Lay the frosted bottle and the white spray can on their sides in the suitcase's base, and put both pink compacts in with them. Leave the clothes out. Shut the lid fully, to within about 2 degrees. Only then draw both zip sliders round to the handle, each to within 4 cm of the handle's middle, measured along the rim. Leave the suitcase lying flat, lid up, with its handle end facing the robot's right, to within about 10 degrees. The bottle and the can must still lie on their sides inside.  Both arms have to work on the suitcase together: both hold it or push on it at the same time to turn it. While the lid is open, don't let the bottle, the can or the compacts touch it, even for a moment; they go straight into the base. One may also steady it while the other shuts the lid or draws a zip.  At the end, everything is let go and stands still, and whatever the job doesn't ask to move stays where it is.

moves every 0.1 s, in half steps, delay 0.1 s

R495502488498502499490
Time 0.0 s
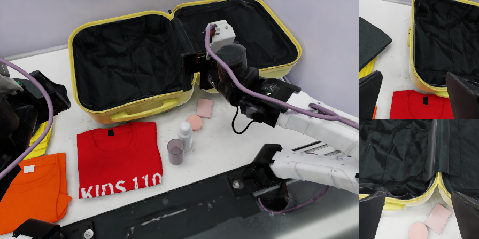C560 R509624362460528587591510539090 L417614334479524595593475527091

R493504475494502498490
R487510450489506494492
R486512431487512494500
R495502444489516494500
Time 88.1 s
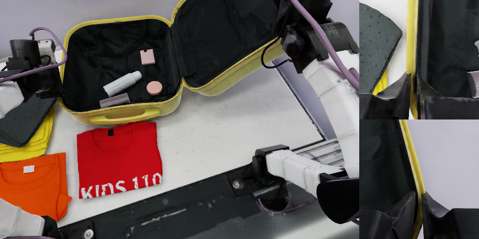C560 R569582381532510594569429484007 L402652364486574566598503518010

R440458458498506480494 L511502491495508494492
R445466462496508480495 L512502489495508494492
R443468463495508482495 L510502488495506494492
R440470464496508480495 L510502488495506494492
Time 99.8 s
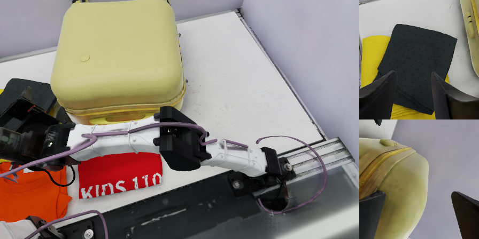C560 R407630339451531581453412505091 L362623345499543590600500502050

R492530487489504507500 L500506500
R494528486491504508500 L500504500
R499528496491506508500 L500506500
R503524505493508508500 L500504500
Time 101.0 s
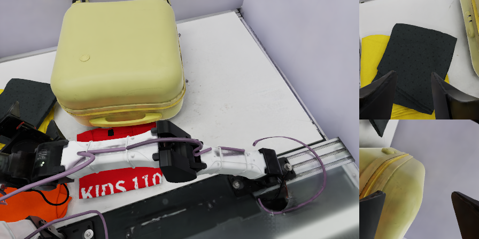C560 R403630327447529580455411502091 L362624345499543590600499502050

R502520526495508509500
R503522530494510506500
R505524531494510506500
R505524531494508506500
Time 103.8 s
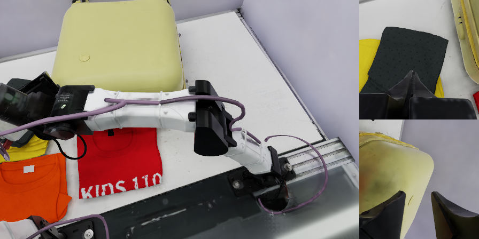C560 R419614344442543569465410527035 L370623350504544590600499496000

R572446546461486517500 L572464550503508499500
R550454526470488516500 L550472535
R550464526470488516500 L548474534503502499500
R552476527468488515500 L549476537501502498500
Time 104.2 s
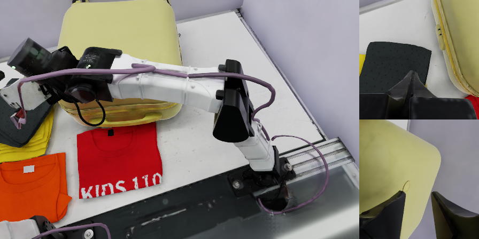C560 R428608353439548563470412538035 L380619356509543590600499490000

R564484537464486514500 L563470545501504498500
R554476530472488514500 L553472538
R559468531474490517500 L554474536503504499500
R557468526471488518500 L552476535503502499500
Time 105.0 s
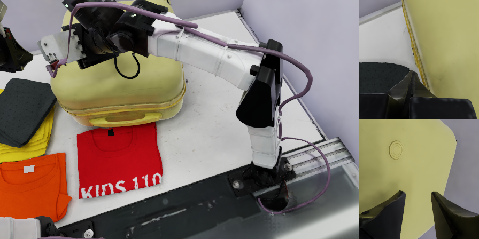C560 R445607371435557550476422558035 L399614368517543589598499482000

R563486520471484520500 L566472544503504497500
R549480511475486519500 L558476535
R554476515477486520500 L558476535504504499500
R553478511474484521500 L556478535504502499500
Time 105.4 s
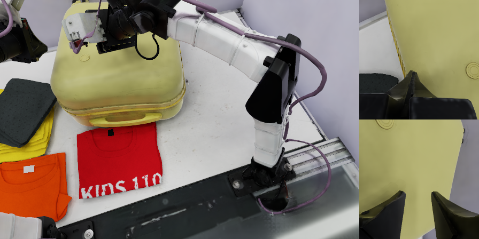C560 R454607379432559544480428566035 L409613373521543588597498477000

R563484514472482523500 L568474543504504499500
R551482506477484520500 L558476535505504497500
R554482507477486520500 L560480536505504497500
R552484502476482522500 L558480535505502497500
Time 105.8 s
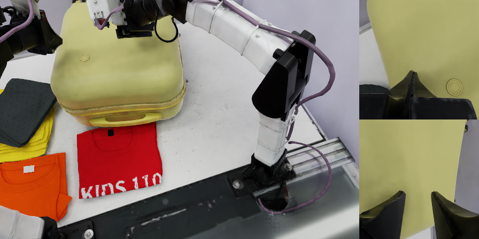C560 R464607387429559538485434574035 L418611378525543587596499473000

R560484504473480525500 L570476543507504498500
R551482499478484522500 L558478535507504498500
R554484502478484522500 L563480533505504497500
R547488496478480522500 L562478536507502498500
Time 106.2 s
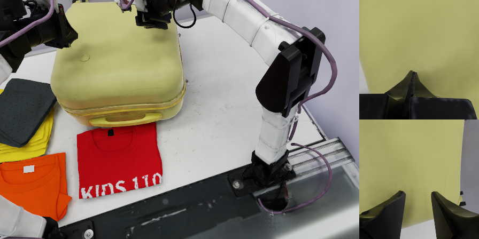C560 R474608394425558532490442581035 L428611383528542586595498470000

R554492500475478526500 L572474544509504499500
R544490499481482521500 L561480534507502498500
R544500506480482523500 L565484533507504498500
R536510507479480525500 L564480535508502496500
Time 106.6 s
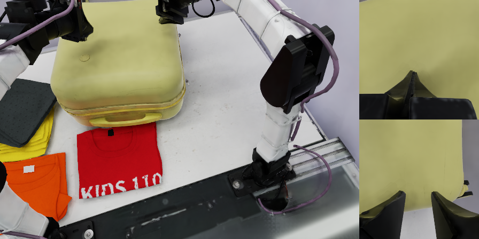C560 R485609399421555527494449586035 L439610388532541585594499466000

R539518515474478528500 L575474543509504497500
R531516510480482523500 L557478533508502496500
R532522512479482525500 L566484529507504498500
R525520506481480527500 L566484529508504496500
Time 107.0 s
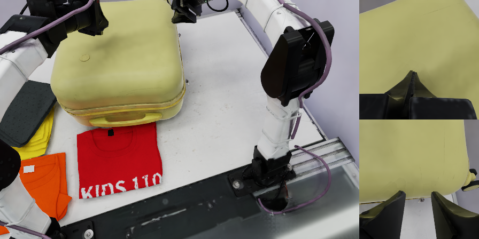C560 R493613405417552521497458591035 L449610393535540585593499463000

R530528512477480533500 L578480539509504497500
R523522507481482527500 L558484529508502496500
R524528510481484527500 L563488526508502496500
R517524505482482530500 L562488524508502496500
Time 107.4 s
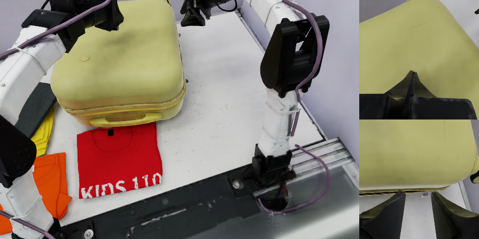C560 R500621410413547515499468595035 L459610398538538584591499459000

R520528510481482534500 L571480533510502495500
R513520504484484531500 L552484527508502496500
R519530506482488530500 L550494522505502497500
R515530505483488533500 L541500517505500497500
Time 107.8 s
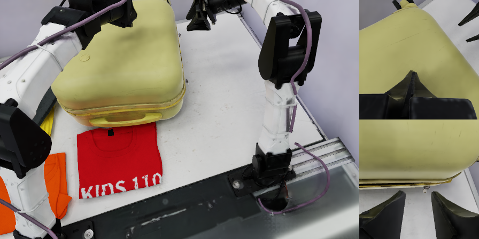C560 R505629415410542509499477597035 L468610402541536584590500457000

R514538509482488538500 L543496522508500496500
R511530506483488533500 L532494519508500496500
R513534511485490535500 L528496517508500496500
R513530511487490536500 L522496515508500496500
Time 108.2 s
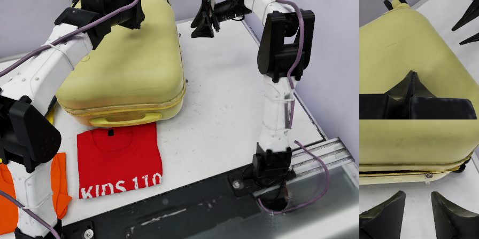C560 R509640418407535505500487599035 L472613404541537583590500456000

R512528510486492538500 L519492519510498495500
R509520505487492534500 L517488518510498495500
R504518501487494534500 L517488518512498495500
R496504501492494533500 L516488516513498493500
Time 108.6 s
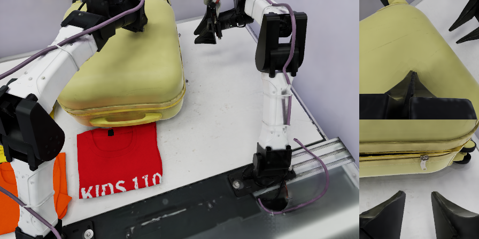C560 R512650422404529503501495600035 L474617405541538583590500456000

R491498501492494533500 L514488515513498493500
R493500502492496531500 L513496512510498495500
R494496498491496529500 L512502510508498496500
R492490498494496525500 L512506508506498495500
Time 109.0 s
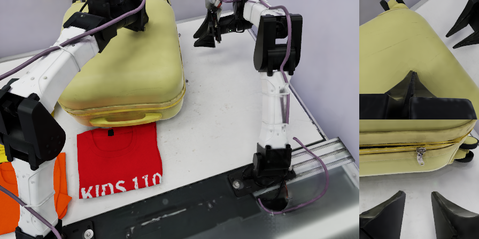C560 R511655424403522502501498600035 L474617406541535584590500456000

R485486493492496525500 L512506508506500495500
R482494490490496524500 L512510508506500495500
R481498486489496522500 L510510507
R479484487493494521500 L511512506
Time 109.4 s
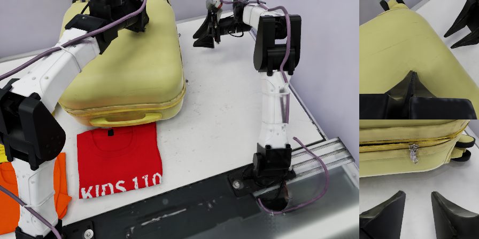C560 R511657425402520503503500600035 L474617407541534584590500456000

R476468488498492520500 L510514503
R478462485500492519500 L508516501
R478464478498490518500 L507516498
R481466473499490516500 L508516496
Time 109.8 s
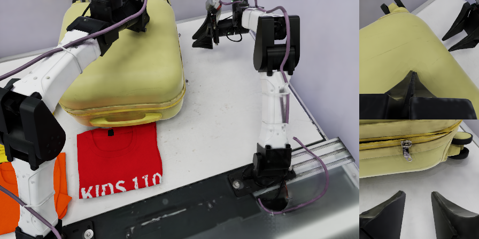C560 R510659427402518505505502600035 L475617408542532585590501456000

R484458476501490517500 L508516496
R487458475501490517500 L506516495
R488458473501490517500 L506516495
R489454475503490516500 L506516494
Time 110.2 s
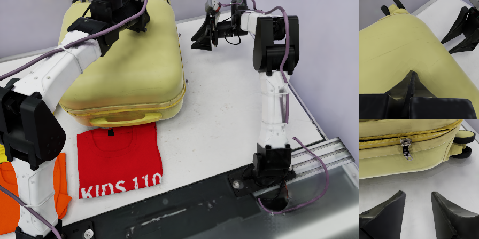C560 R509660426402517505505504600035 L475617408542531586590501456000

R491452482507490513500 L506514494
R493460489506492508500 L504514493493500502500
R495478494503496505500 L503516490493500502500
R498494499 L502514492493500502500
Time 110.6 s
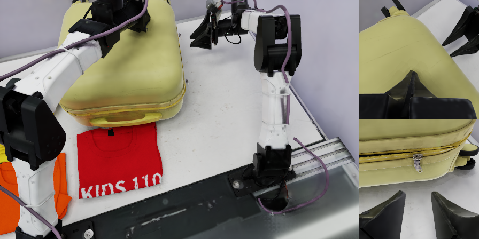C560 R508654423401511501501503600035 L475617409541529586590500457000

L501514492493500502500
R501504503 L501514492493500502500
R501506503 L501514492493502502500
R502506501 L501514492493502502500
R502506501 L500512494495502503500
R502506501 L502510494495502503500
R502506501 L502510494
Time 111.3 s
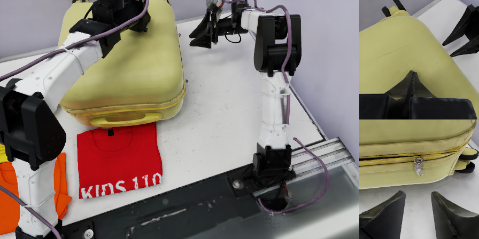C560 R508653424401510500501502600035 L475617409541529586590500457000

R502506501 L500510494
R500506500 L500510494
R500504500 L501510496
L501510498
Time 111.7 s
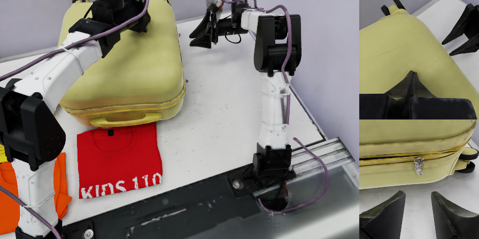C560 R508654423401510500501502600035 L475617408541530586590500457000

L500510500
L500510500
L500510500
L500510500
L500508500
L500508500
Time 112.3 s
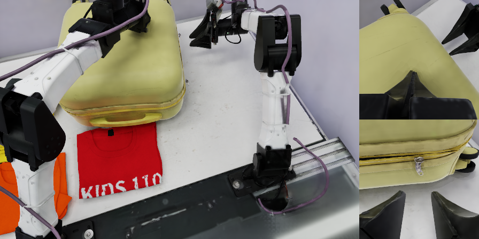C560 R508654423401510501501502600035 L475617408541531586590500457000

L500508500
L500508500
L500508500
L500508500
R498500499 L500510500
R494500500 L500510500
R487500500 L499512497
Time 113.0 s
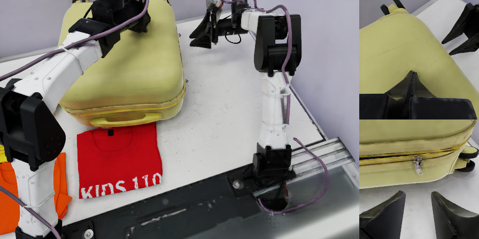C560 R508654424401511501501502600035 L475617408541531586590500457000

R481500500 L499516497
R474498502 L497520495
R470496503 L496524492
R477494505 L496524492
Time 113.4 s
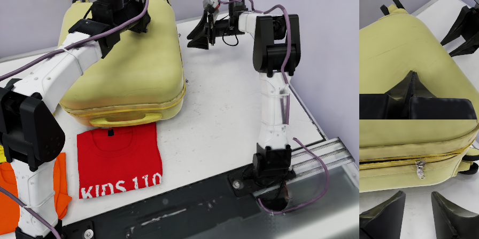C560 R505654423401511500501503600035 L475617408541530586590500457000

R479494508 L496526492
R482492509 L496528492493498502500
R483494507 L494528492493498502500
R487496507 L494530492493498502500
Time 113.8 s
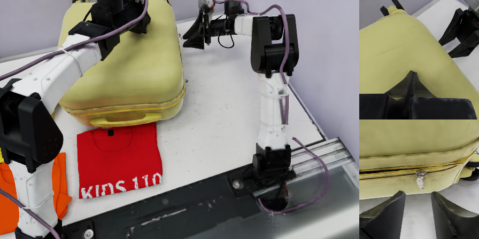C560 R501654423401511500500503600035 L475617407542528586590500456000

R486496506 L494530492493498502500
R486496506 L494530492493498502500
R488498505 L494530494491498503500
R488500505 L494532494491498503500
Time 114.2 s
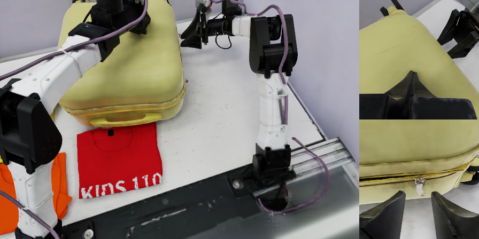C560 R499654423401511500500503600035 L475617407542527586590500456000

R490498505 L494530494491498503500
R494498505 L494530494491498503500
R498500506 L494532494491498503500
R501500504 L494530494491498503500
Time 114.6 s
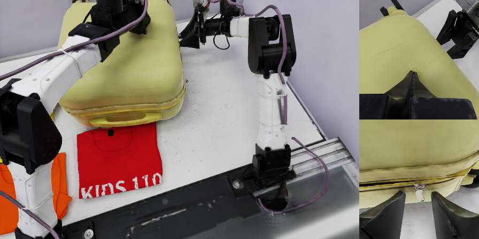C560 R497653423401511500500503600035 L475617407542527586590500456000

R501500504 L494532494491498503500
R501500504 L494532494491498503500
L494532494491498503500
L494530494491498503500
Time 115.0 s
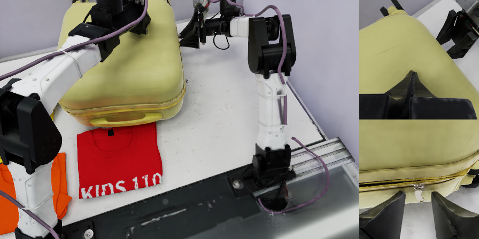C560 R497653423401511501501503600035 L475617407542527586590500456000

L494532494491498503500
L494532494491498503500
L494530494491498503500
L494530494491498503500
L494532494491498503500
L494530494491498503500
R500502500500500500466 L494530494491498503500
R500500500500500500466 L494530494491498503500
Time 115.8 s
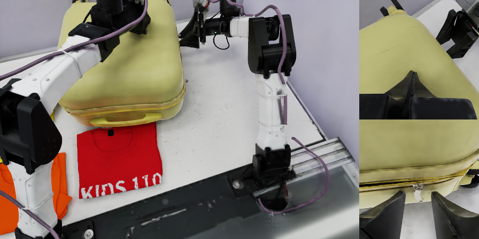C560 R497653424401511501501502600023 L475617407542527586590500456000

R500502500500500500478 L494532494491498503500
R500502500500500500494 L494530494491498503500
R500502500500500500494 L494532494491498503500
R500502500500498500494 L494530494491498503500
L494532494491498503500
L494532494491498503500
L494530494491498503500
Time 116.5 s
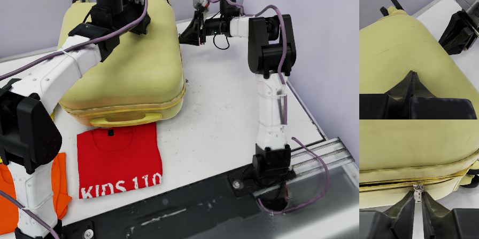C560 R497653424401511501501502600008 L475617407542527586590500456000

L494530494491498503500
L494530494491498503500
L494530494491498503500
L494530494491498503500
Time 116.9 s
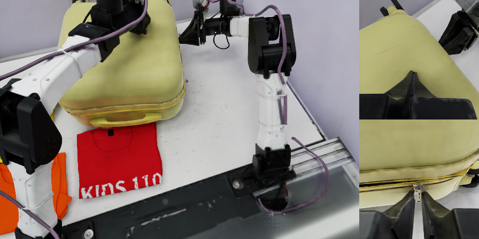C560 R497653424401512501501502600008 L475617407542527586590500456000

L494530494491498503500
L494532494491498503500
L494530494491498503500
L494532494491498503500
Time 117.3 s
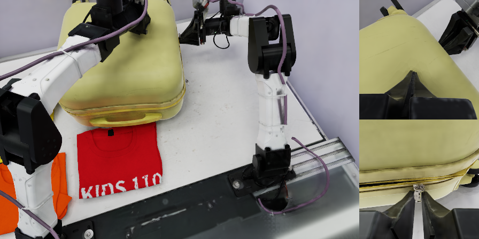C560 R497653424401512501501503600008 L475617407542527586590500456000

L494532494491498503500
L494532494491498503500
R501500504504500501494 L494530494491498503500
R501502511 L494530494491498503500
R499502523506502502494 L494532494491498503500
R498504533508502501494 L494532494491498503500
R497506549513504500494 L494532494491498503500
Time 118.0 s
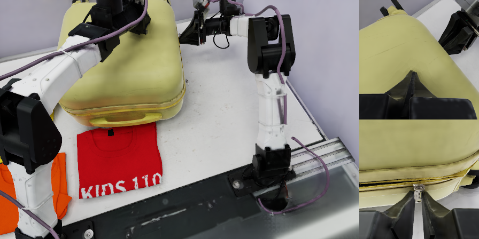C560 R497653424401510499499503600008 L475617407542527586590500456000

R497508562515506499494 L494530494491498503500
R497508568516508497494 L494530494491498503500
R497510568516508495494 L494532494491498503500
R493510567516508495494 L494530494491498503500
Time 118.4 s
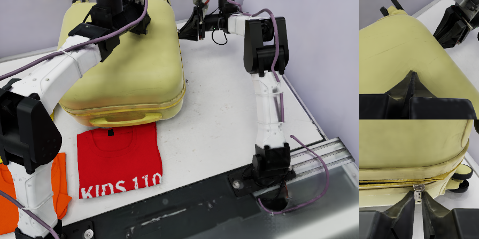C560 R496653431400508498498498600008 L475617407542527586590500456000

R491512568521508494494 L494532494491498503500
R483512566525510495494 L494530494491498503500
R481512565527510494494 L494532494491498503500
R474512561528512496494 L494532494491498503500
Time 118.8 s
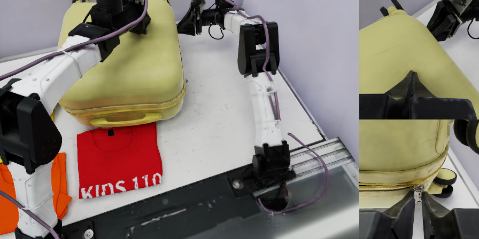C560 R493653438400507497496490599008 L475617407542527586590500456000

R469512564530514497494 L494530494491498503500
R477512552525516495494 L494532494491498503500
R472512548522516497494 L494532494491498503500
R470512543518516497494 L494532494491498503500
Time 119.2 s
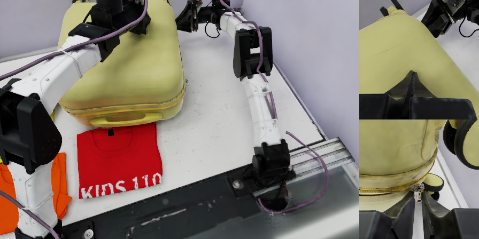C560 R490653443400505496495479598008 L475617407542527586590500456000

R467512544518516497494 L494532494491498503500
R471512539514518496494 L494532494491498503500
R472514535511518497494 L494532494491498503500
R471514533508518496494 L494532494491498503500
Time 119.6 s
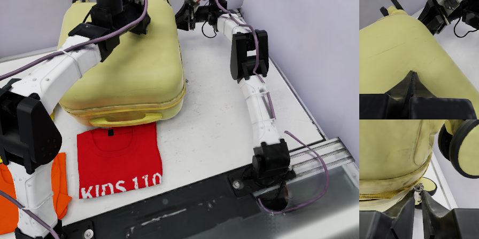C560 R487653446400505497496471596008 L475617407542527586590500456000

R469514530509516497494 L494532494491498503500
R469514530508516496494 L494530494491498503500
R468514528507516498494 L494532494491498503500
R469514526505516497494 L494530494491498503500
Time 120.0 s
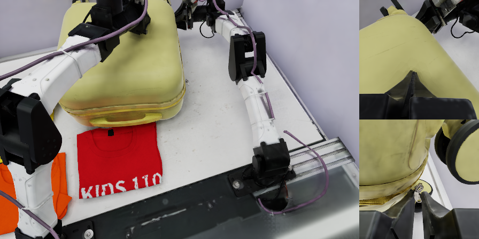C560 R486653447400504498496468595008 L475617407542527586590500456000

R472514523503516497494 L494530494491498503500
R476514522501516496494 L494532494491498503500
R479514521501516496494 L494532494491498503500
R481516519499514496494 L494532494491498503500
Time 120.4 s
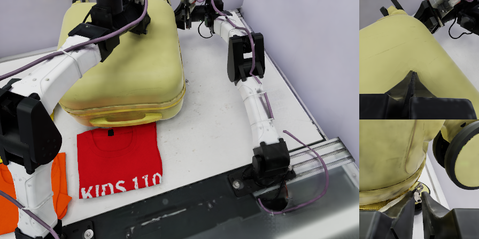C560 R484653448400504498497466594008 L475617407542527586590500456000

R481514519499514497494 L494532494491498503500
R482514517499514497494 L494530494491498503500
R484514516499514497494 L494530494491498503500
R489514515499512497494 L494530494491498503500
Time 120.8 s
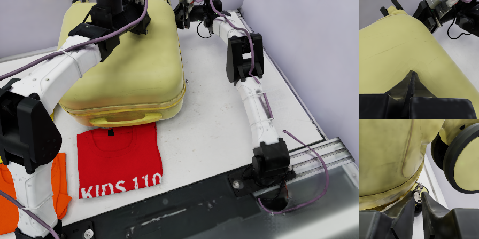C560 R483653449400504500499466594008 L475617407542527586590500456000

R496514513499510497494 L494532494491498503500
R496514511499510497494 L494530494491498503500
R496514511499510497494 L494530494491498503500
R496514511499508497494 L494530494491498503500
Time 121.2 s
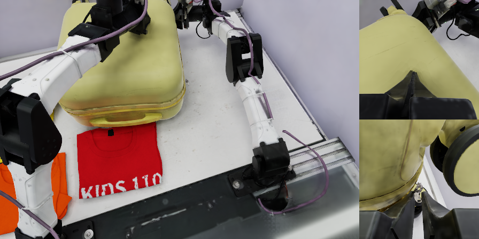C560 R482653449400504501499464593008 L475617407542528586590500456000

R499514510497508497494 L494530494491498503500
R499514510495510496494 L494530494491498503500
R499514510495510496494 L494530494491498503500
R499514510495510496494 L494530494491498503500
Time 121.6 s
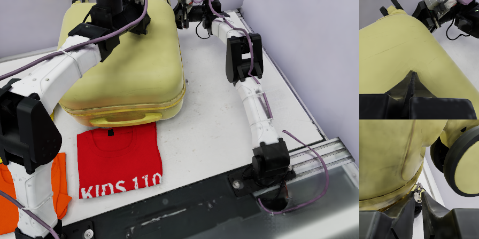C560 R482653449400503501499464593008 L475617407542528586590500456000

R499514510495510496494 L494530494491498503500
R499514510493510496494 L494530494491498503500
R499514510493510496494 L494530494491498503500
R499514510493510496514 L492524491491498503500
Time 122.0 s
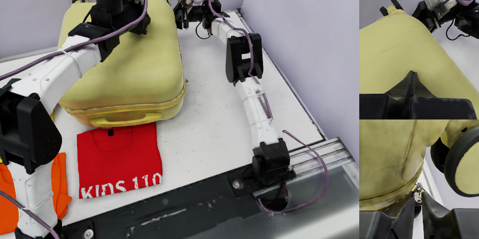C560 R482653449400503501499463593008 L475617407542528586590500456000

R499514510493510496512 L493516489491498503500
R501514511493508496510 L488498484491498503500
R508508496494498498500 L486482477491498503500
R520500490496492501500 L479464462488498505500
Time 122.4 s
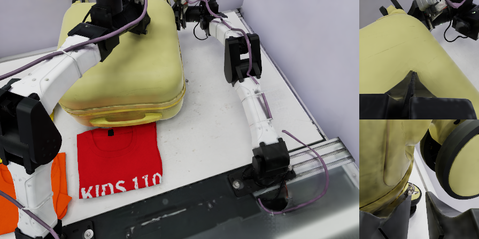C560 R480655452401506510507465593019 L475617406543529586590500456000

R528494490497488501500 L471446451487496507500
R543488489499488502500 L464438436484496510500
R558484489499488502500 L456430427482494511500
R553480485501486503500 L460430441491494510500
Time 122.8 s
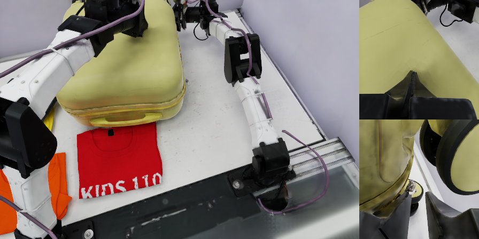C560 R481656452401508510507467594018 L474617399543542580589498454000

R565474479501488504500 L457428438493494510500
R572462472503488505500 L455428436494494511500
R572452466505486506500 L453424435494494511500
R574418452511486506500 L453426430494494513500
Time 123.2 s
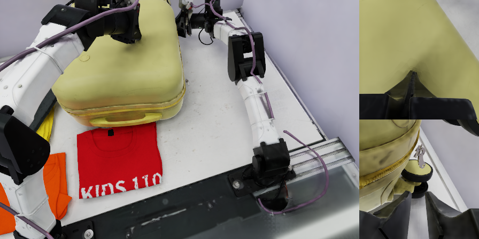C560 R488666450401512511508477597018 L469618385539560570588496454000

R577396436513486504500 L452428432496494513500
R567394435513486504500 L461428450503494509500
R558398428513484506500 L465432470510494507500
R553418420509486505500 L473436487515494505500
